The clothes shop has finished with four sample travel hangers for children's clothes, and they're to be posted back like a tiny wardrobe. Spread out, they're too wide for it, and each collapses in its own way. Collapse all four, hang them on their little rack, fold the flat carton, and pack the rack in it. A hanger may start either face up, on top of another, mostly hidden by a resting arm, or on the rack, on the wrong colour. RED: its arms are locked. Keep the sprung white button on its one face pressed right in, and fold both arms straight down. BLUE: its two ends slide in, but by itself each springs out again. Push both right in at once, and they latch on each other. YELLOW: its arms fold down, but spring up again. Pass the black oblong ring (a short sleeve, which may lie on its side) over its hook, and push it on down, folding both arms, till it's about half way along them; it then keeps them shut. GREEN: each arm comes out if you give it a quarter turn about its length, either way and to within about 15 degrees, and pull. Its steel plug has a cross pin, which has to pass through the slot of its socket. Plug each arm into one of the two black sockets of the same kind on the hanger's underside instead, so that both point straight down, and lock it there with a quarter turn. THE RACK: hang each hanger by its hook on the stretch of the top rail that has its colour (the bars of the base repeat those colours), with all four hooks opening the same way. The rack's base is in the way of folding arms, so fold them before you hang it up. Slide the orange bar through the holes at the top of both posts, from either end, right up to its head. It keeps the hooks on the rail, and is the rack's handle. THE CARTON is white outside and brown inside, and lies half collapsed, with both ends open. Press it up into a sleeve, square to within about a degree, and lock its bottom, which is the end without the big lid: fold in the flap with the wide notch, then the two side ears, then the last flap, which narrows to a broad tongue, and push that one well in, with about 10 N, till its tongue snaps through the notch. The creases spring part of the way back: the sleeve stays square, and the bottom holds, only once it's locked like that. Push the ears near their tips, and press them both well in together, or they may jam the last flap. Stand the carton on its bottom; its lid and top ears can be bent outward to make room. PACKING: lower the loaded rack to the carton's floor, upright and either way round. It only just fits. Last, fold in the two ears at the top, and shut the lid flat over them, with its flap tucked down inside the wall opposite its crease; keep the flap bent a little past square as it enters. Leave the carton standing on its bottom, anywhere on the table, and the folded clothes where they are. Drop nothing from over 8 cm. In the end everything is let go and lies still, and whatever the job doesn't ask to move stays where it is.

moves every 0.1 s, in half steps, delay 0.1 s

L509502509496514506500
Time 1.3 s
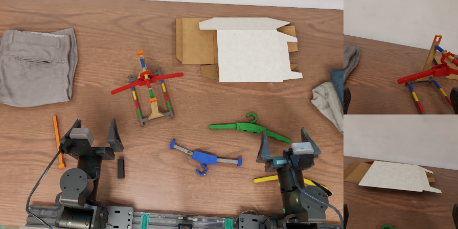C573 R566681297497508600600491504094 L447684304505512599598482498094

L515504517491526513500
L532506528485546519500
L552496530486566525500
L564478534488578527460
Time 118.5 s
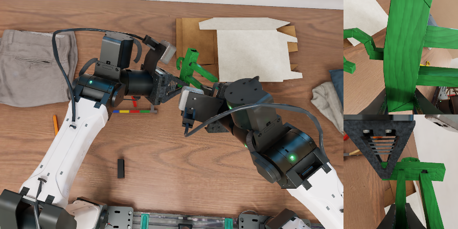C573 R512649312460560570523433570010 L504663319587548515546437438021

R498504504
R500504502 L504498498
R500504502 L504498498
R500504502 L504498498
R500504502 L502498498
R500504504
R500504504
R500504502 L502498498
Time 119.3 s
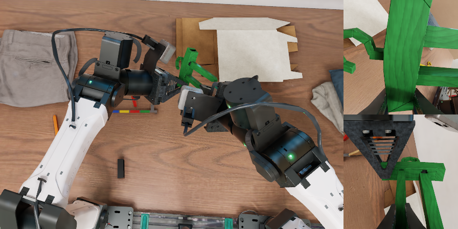C573 R512650312460559570524433570010 L503663319586548516547437438021

R502504502 L502498498
L502498498
hold
L502498498
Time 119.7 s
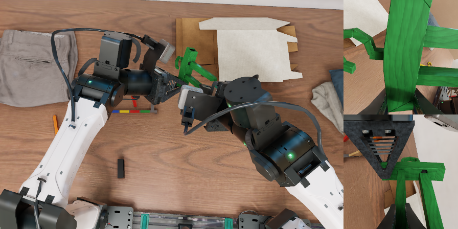C573 R512650312460559570524433571010 L503663319586548516547437438021

L502498498
R500502500480526533491
R500502500460552565491
R500502500444574592491 L502498498
R500502500437586607491 L504498498
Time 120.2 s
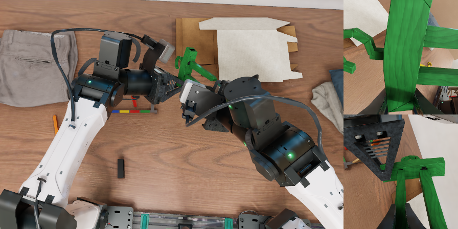C573 R512650312459560569542445572010 L503663319586548516547437438021

R502500500434594613491 L504498496
R504500500430598615491 L504498496
R504500502430600617491 L504498496
R506498502430602617491 L504498496
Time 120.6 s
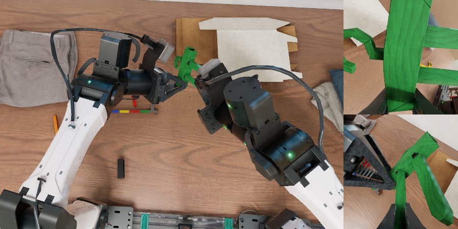C573 R511650312457560567584501553010 L503664320586548517547437438021

R506498504450576584491 L504498496
R508498503469550550491 L504498496
R510500505486530523523 L504498496
R510498505493520511523 L504498496
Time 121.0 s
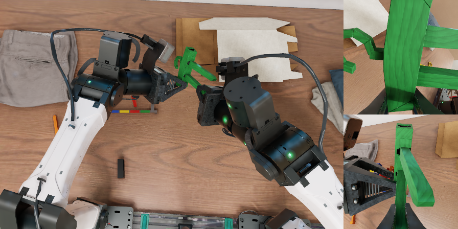C573 R511650312455560567588544519012 L503663319586548516547437438021

R508498503496514504516
R506492498500508504500 L491506513502494506490
R504488496 L487510517503490508490
R502488494 L489510517503490510490
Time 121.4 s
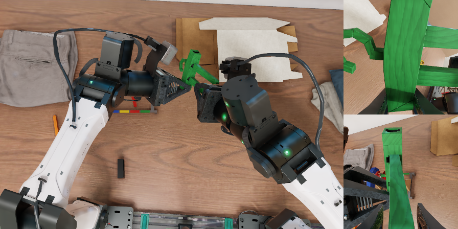C573 R512651314459561568588547511031 L505662317589544511541434437021

R507478481 L489510515503492508490
R514468469 L491506513502494506490
R519454463 L495504508502496504490
R519444461506498506500 L496502504
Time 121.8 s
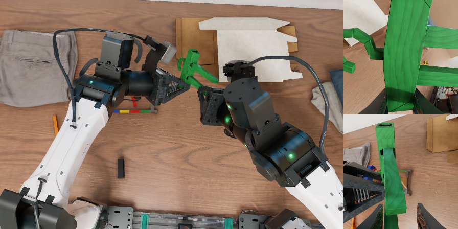C573 R515652311461563567589546508031 L504663318587547514544436437021

R515438461508498505500
R513434461508496505500
R509434487494488504500
R507436512480480501500
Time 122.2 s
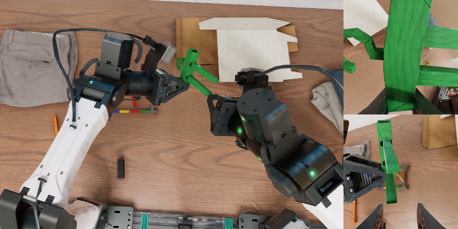C573 R519647304462564567589545507031 L504663319587548515546437438021

R504434532468464502510 L498498500516504503490
R500440532462448501510 L496500500530508506490
R492452505484442503505 L492502499561514512490
R481462481511440507500 L490506497587520516490
